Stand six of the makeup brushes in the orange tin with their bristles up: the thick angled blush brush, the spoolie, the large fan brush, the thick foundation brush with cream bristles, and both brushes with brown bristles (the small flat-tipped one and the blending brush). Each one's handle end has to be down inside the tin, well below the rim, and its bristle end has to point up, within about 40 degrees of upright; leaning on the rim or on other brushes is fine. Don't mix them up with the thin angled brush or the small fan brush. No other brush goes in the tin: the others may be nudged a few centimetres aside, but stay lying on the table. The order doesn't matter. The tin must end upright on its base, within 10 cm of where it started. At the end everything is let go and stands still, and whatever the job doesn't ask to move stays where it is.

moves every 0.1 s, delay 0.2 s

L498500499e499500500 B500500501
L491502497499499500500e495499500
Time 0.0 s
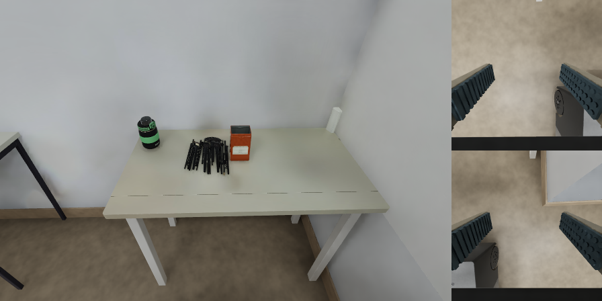C539 R610715269503595532600498498076e616624181 L391726255500594535600500501076e385621170 E500539

L482503493498498501500e489498500
L473503490497497502500e483497500
L465504487496496502500e477496501
L456503486495494502500e472494502
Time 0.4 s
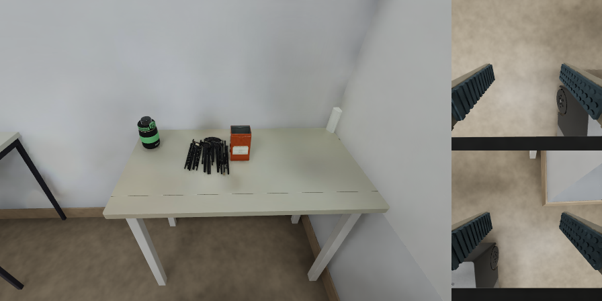C539 R610715269503595532600498498076e616624181 L385727253498594533600501503076e381621170 E500539

L448501486495493503500e468492503
L441498487495493504500e464489504
L435494488495492504500e461486506
L431488492496491505500e459483509
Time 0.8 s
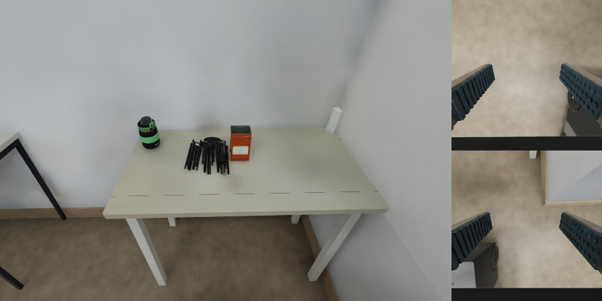C539 R610715269503595532600498498076e616624181 L365728247492596526599505512076e369617171 E500539

L427482496496490505500e457480512
L425476502497489505500e456476515
L424469509499489506500e456472519
L426462515499489506500e457469522
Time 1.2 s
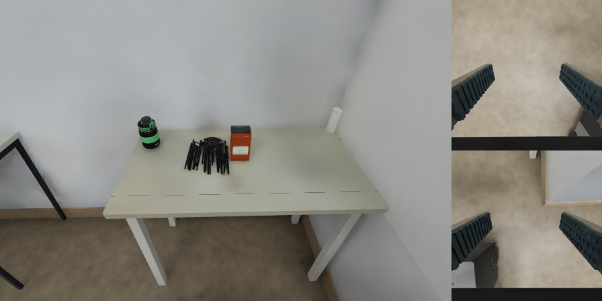C539 R610715269503595532600498498076e616624181 L335722244482597518596513526076e351610176 E500539

L430455522500488506500e459465526
L436449531502488505500e461461529
L444444538503490504500e465458533
L453439545505490504500e470456536
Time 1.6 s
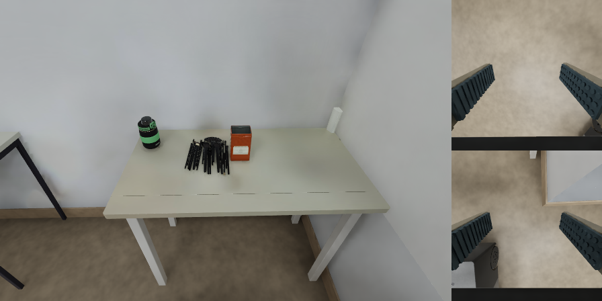C539 R610715269503595532600498498076e616624181 L304705252472595513588520543076e333596187 E500539

L464436551506490504500e475454539
L477434557506492502500e481452543
L490433562506493501500e487452545
L503434564507494500500e494452546
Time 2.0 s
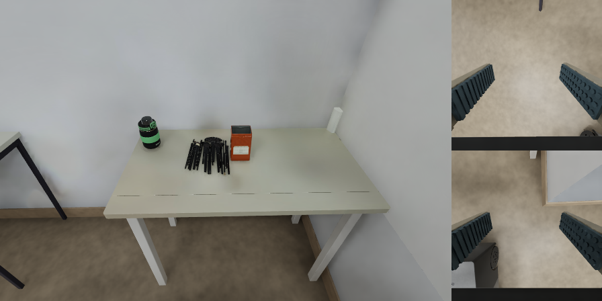C539 R610715269503595532600498498076e616624181 L286679272466593515579520558076e321577202 E500539

L517436565507495498500e500451546
L532440562506496497500e507453547
L545445560505498496500e512455546
L554446558505499495500e519456545
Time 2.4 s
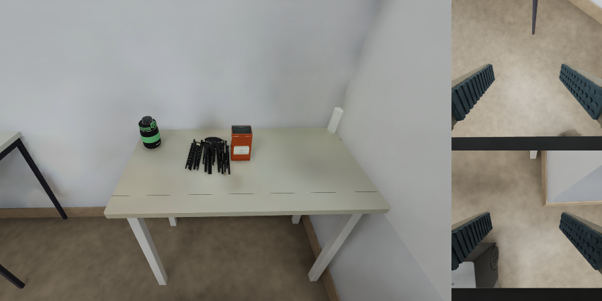C539 R610715269503595532600498498076e616624181 L291651299466592521573512567076e320556222 E500539

L565455550503500495500e524460543
L572461542502501495500e528463541
L578467534500502494500e532466537
L582472525499502493500e535470534
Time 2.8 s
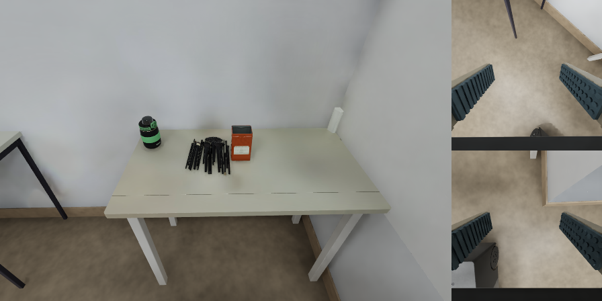C539 R610715269503595532600498498076e616624181 L316630322473593526572502569076e328538241 E500539

L583479516498503494500e536474531
L582484508496503495500e537477528
L580489500495503495500e538480525
L575493493495503495500e536483520
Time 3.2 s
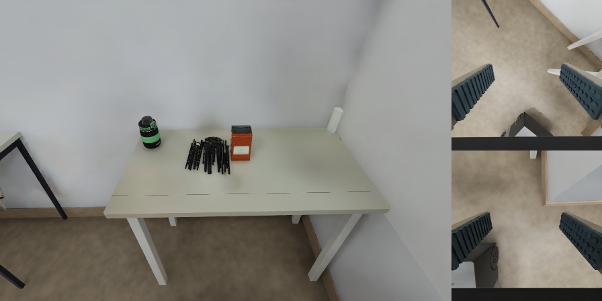C539 R610715269503595532600498498076e616624181 L351619331483596524574496567076e342525254 E500539

L569496488494503496500e534486517
L562498484494503497500e533489514
L555500482494503498500e529491511
L546501482495503498500e526493509
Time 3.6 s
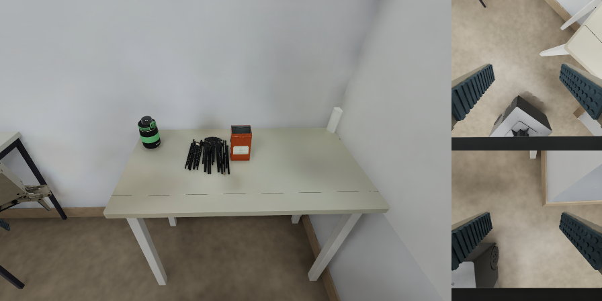C539 R610715269503595532600498498076e616624181 L383616327491598516577497564076e358519263 E500539

L538502483495502498500e521494506
L529501485496501499500e517496505
L520501489497501500500e512497503
L511501493e507498502
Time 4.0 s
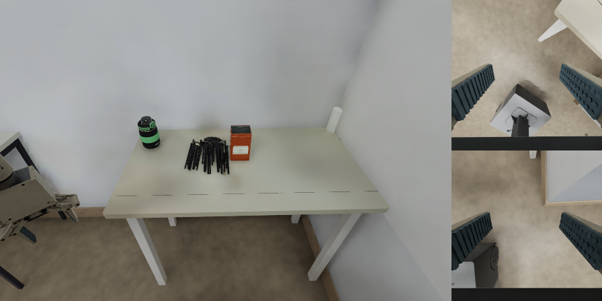C539 R610715269503595532600498498076e616624181 L402617320494599509579499562076e368516267 E500539

L504500497e501499500
hold
hold
hold
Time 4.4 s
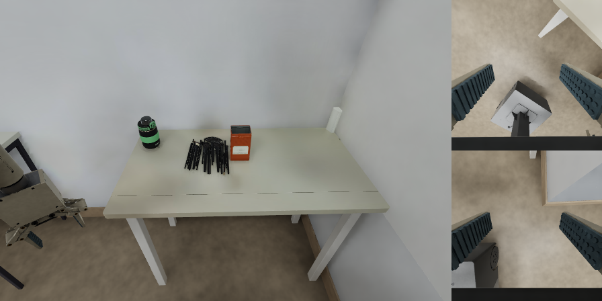C539 R610715269503595532600498498076e616624182 L406617317494600507579501561076e371515268 E500539

hold
B504503496
B507507492
B511510489
B514513488
B515514486
B515514485
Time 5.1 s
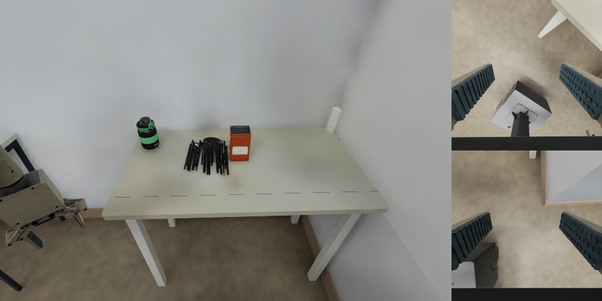C539 R610715269503595532600498497076e615624182 L406617318494600507579501561076e371515269 E500539

B514514485
B514514485
B514513485
B514513485
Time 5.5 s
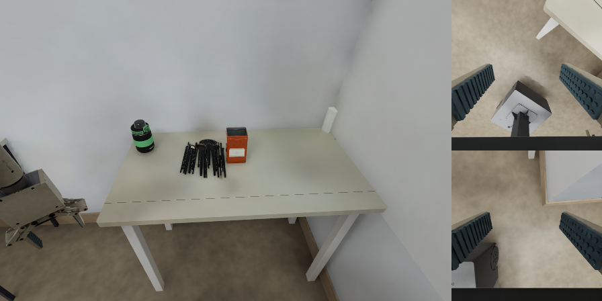C539 R611717268503595532600498498076e616626181 L406619316494600507579501561076e371517266 E500539

B515513485
B515514485
B515514485
B514514485
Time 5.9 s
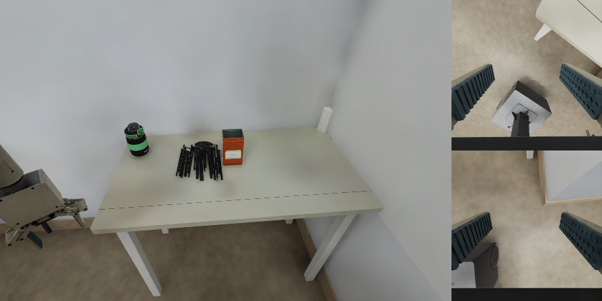C539 R611717268503595532600498498076e617627180 L407619316494600507579501561076e372518266 E500539

B514514485
B514514485
B514514485
B515514485
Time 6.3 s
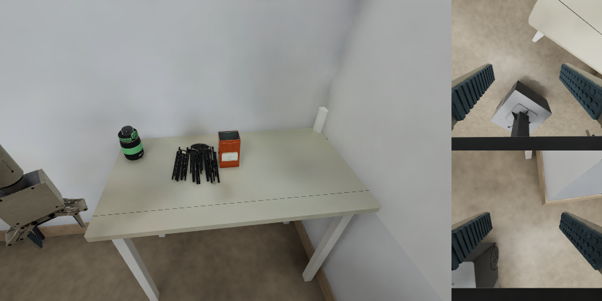C539 R611717268503595532600498497076e616626180 L407619316494600507579501561076e372517267 E500539

B515514485
B515514485
B514514485
B514514485
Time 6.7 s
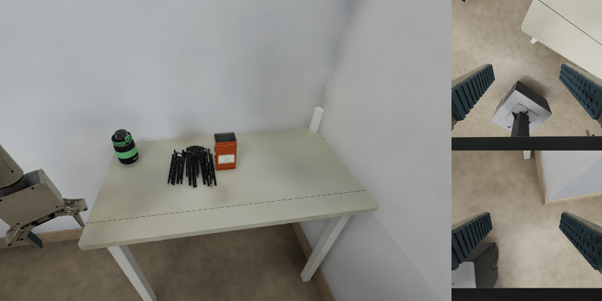C540 R615718267503595532600498497076e620627179 L411620317494600507580501561076e376518267 E500539

B514513485
B514513485
B515513485
B514514485
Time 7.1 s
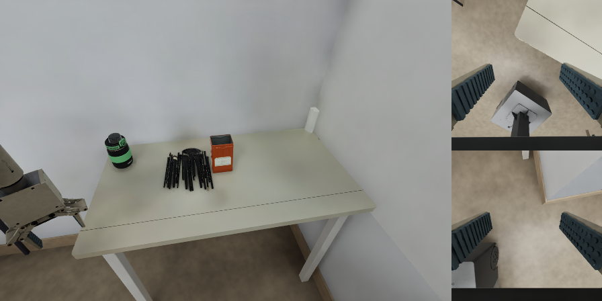C539 R611715270503595532600498498076e616624183 L406617318494600507579501562076e371515268 E500539

B514514485
B514514485
B514514485
B515514485
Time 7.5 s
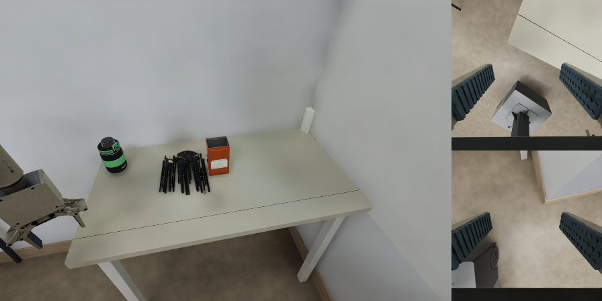C539 R610715272502595532600498498076e616624184 L405617318494600507578501562076e370515268 E500539

B515514485
B515514485
B514514485
B514514485
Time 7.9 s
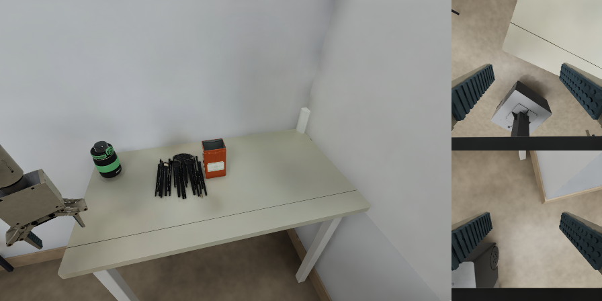C538 R612716269502595532600498498076e618626182 L407618315494600507578501562076e373517265 E500539

B514514485
B514514485
B514514485
B514514485
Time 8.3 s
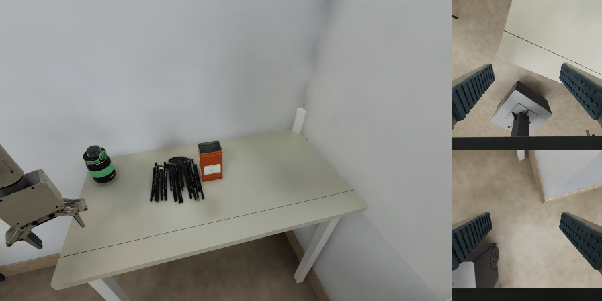C540 R609717263503595532600498497076e613626175 L404619312494600507579501561076e369517263 E500539

B514514486
B515514486
B515514485
B515514485
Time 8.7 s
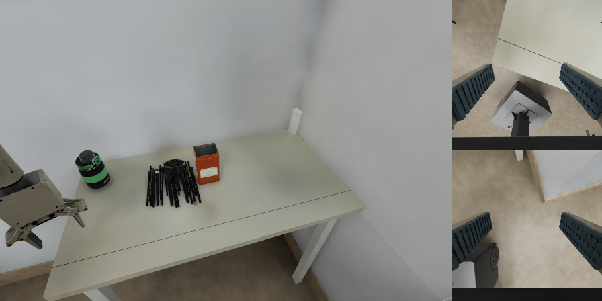C539 R613712269503595532600498498076e619621181 L408614316494600507579501562076e374512266 E500539

B514514485
B514514485
B514514485
B514514485
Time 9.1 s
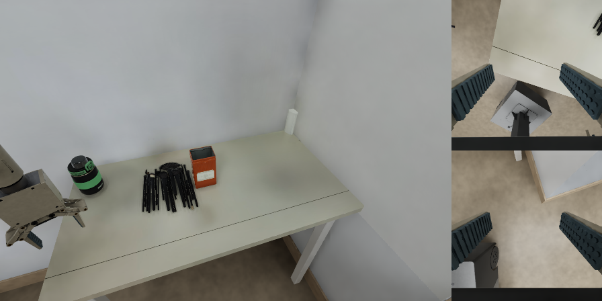C539 R609717270503595532600498497076e614626182 L404619318494600507579501561076e369517268 E500539

B514514485
B514514485
B514513485
B514513485
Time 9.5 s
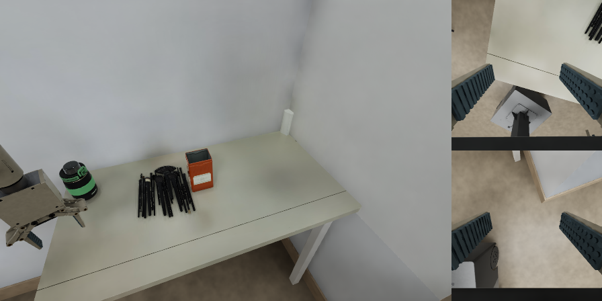C539 R610720266503595532600498498076e616629178 L405622313494600507579501562076e371520263 E500539

B514514485
B514514485
B514514485
B514514485
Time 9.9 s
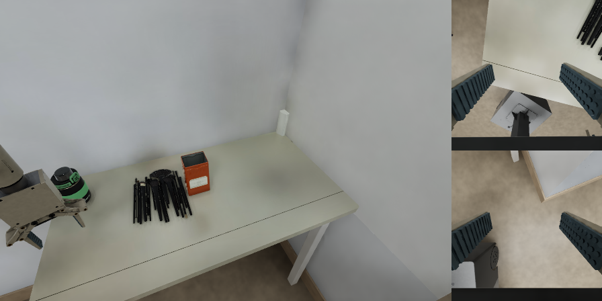C540 R612717269503595532600498498076e618626181 L407619316494600507579501562076e372517266 E500539

B514514485
B514514485
B514514485
B515514485
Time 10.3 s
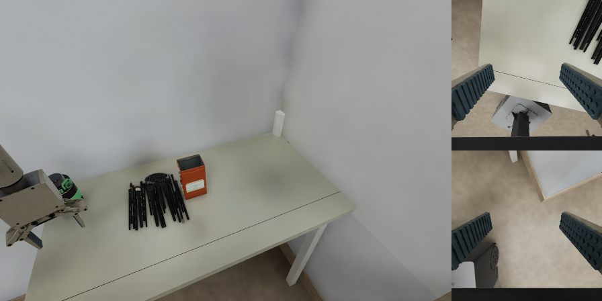C539 R611715268503595532600498498076e616625181 L406617315494600507579501562076e371516266 E500539

B515514485
B514514485
B514514485
B514514485
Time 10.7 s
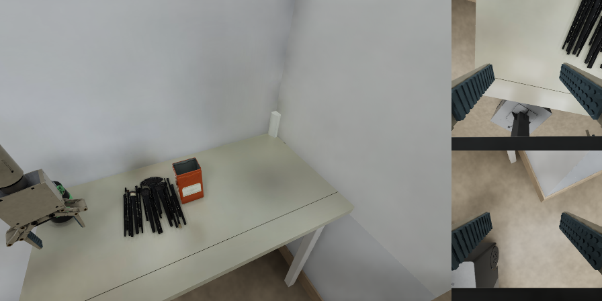C539 R609717267503595532600498498076e615626180 L405619315494600507579501561076e370517265 E500539

B514514485
B514514485
B514514485
B514514485
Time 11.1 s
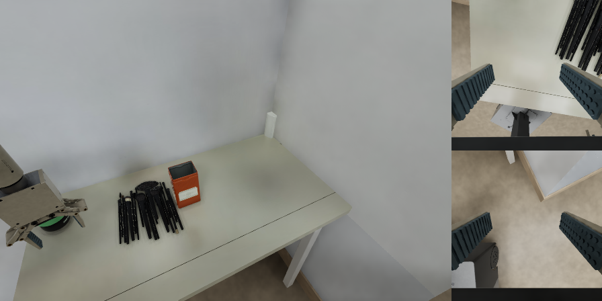C539 R613716268503595532600498498076e618625181 L408618316494600507579501561076e373516267 E500539

B514514485
B514514485
B514514485
B514514485
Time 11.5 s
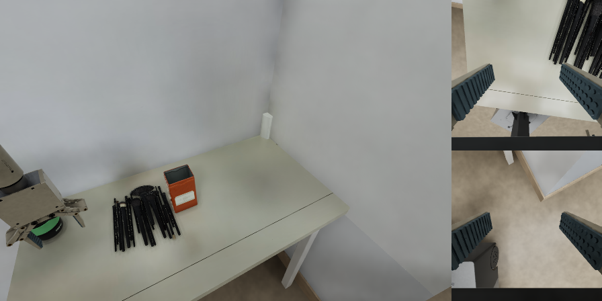C539 R608720267503595532600498496076e612629179 L404622318494600507580501560076e368520269 E500539

B514514486
B514514485
B514514485
B514514485
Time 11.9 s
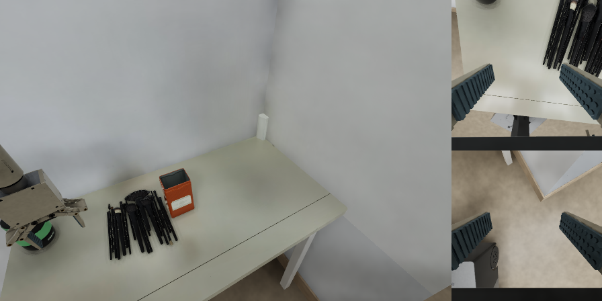C539 R613717270503595532600498498076e618626182 L408619317494600507579501561076e374517268 E500539

B514514485
B514514485
B514514485
B514514485
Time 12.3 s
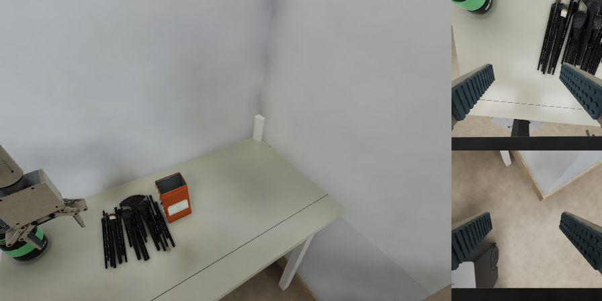C539 R612717269503595532600498498076e617626181 L407619317494600507579501561076e372517267 E500539

B514514485
B514514485
B514514485
B514514485
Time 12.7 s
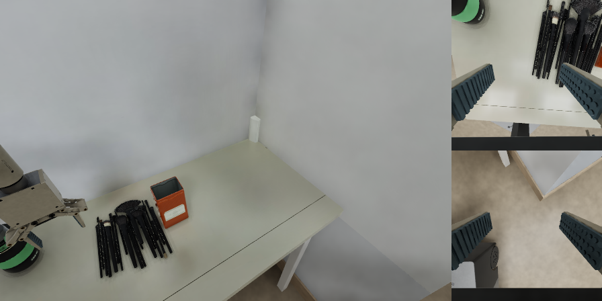C539 R611716268503595532600498498076e617625180 L407618316494600507579501561076e372516266 E500539

B514514485
B514514485
B514514485
B514514485
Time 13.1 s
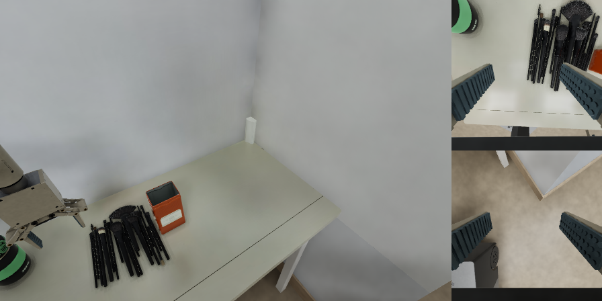C539 R610716269503595532600498498076e615625182 L405618317494600507579501561076e370516268 E500539

B514514485
B514514485
B514514485
B513514485
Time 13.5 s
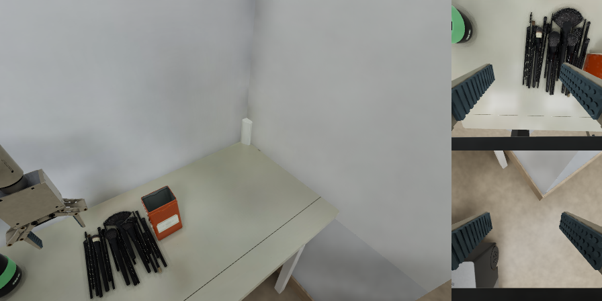C539 R611717273503595532600498498076e617626185 L406619320494600507579501562076e372517270 E500539

B513514485
B513514485
B514514485
B514514485
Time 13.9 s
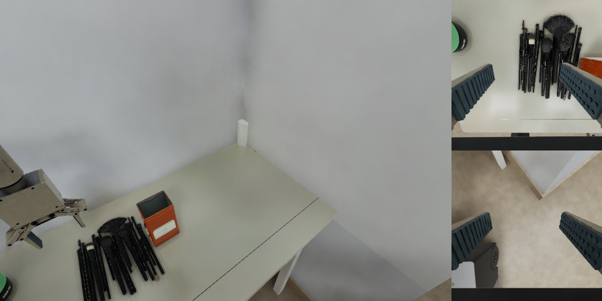C539 R615717266503595532600498498076e620626178 L410619313494600507579501562076e375517264 E500539

B510511489
B507508493
B503504497
hold
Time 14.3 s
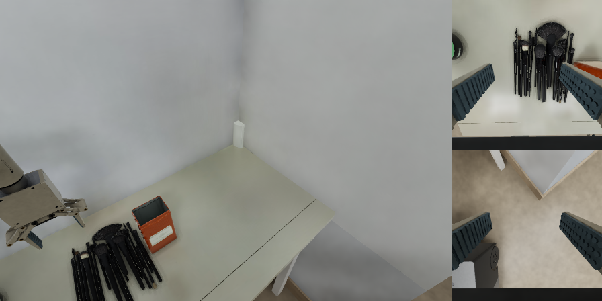C539 R610715270503595532600498498076e616625182 L406618318494600507579501561076e371516268 E500539

hold
hold
E625572
E625572
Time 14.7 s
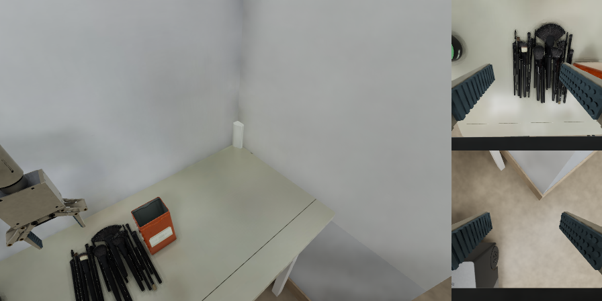C539 R610715270503595532600498498076e616625182 L406618318494600507579501561076e371516268 E503540

E583530
E524502
hold
hold
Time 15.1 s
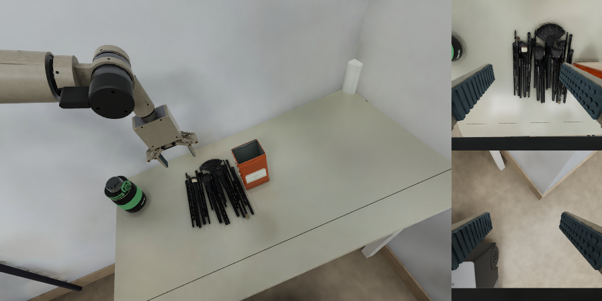C549 R613714223514595529592498462076e587623140 L439616341497600508596501529076e389514308 E525553

L499506504499501499500e497507504
L495522513497502498500e493523511
L486539521495502497500e488540517
L476550523495501498500e485548517
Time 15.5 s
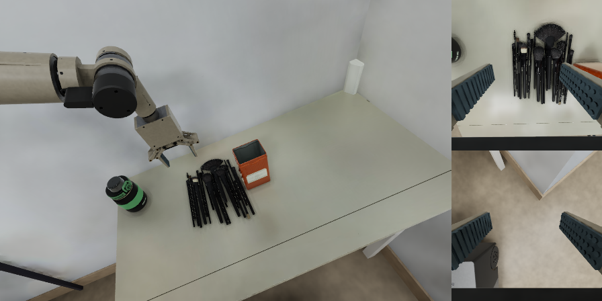C549 R613714223514595529592498462076e586623139 L439618344498600507596500527076e388518310 E525553

L471550519495500500500e486546513
L477535511496500501500e491531507
L490514503e496512502
L498503500
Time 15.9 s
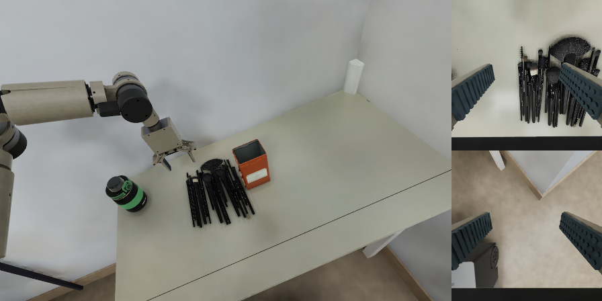C549 R613714223514595529592498462076e586623139 L430637353500600501597500526076e383534315 E525553

hold
hold
hold
L500505502500500500460
L500511503500500500460
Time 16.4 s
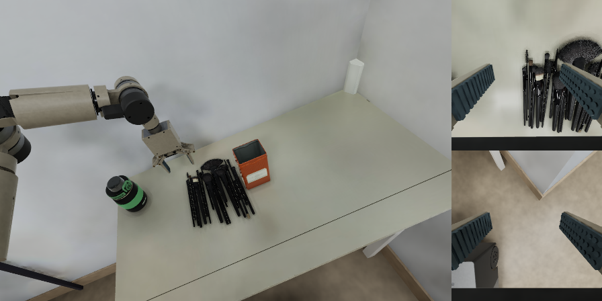C549 R613714223514595529592498462076e586623139 L428639353500600500597501526076e383537316 E525553

L499514503500500500460
L499514503500501500466
L499514503500501500480
L499513503500500500491
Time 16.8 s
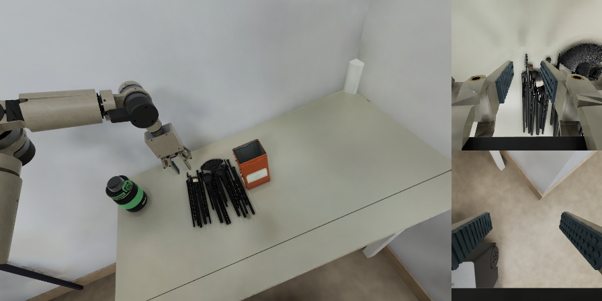C549 R613714223514595529592498462076e586623139 L428644354500600500597500525029e383539317 E525553

L499509502
L499506501
L500505501
L500505500
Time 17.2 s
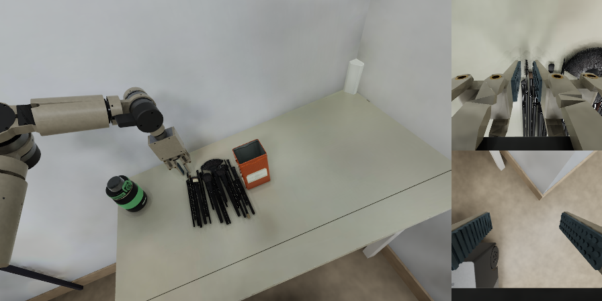C549 R613714223514595529592498462076e586623139 L428648355500600500597500525015e384542317 E525553

L500505500
L500504500
L500504500
L500504500
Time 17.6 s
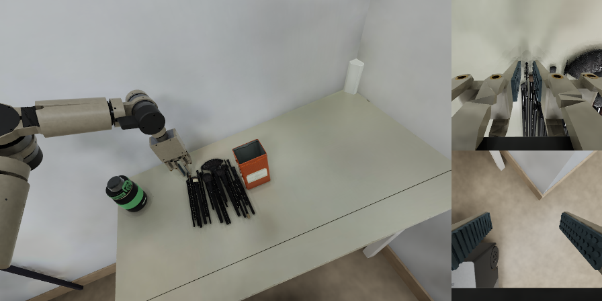C549 R613714223514595529592498462076e586623139 L428650356500600500597500525015e385544317 E525553

L500502499500500500485
L500501499500500500485
L500500500500500500493
hold
